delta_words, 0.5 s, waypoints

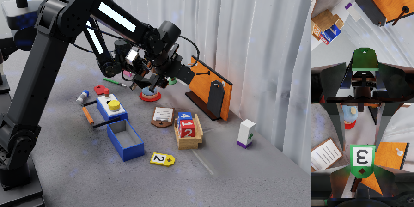R 48 465 918, 27 75 60, 49 -65 58, 43. L 18 474 947, 71 -6 -70, 52 -63 58, 55. Camera 611, 0 53 85, 100 0 0

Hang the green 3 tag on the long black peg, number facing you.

R right 12 down 2 away 5 tipnear 8 ccw 3 tipright 18 close 10 L left 37 up 5 away 53 tipnear 6 ccw 10 tipleft 7 open 1
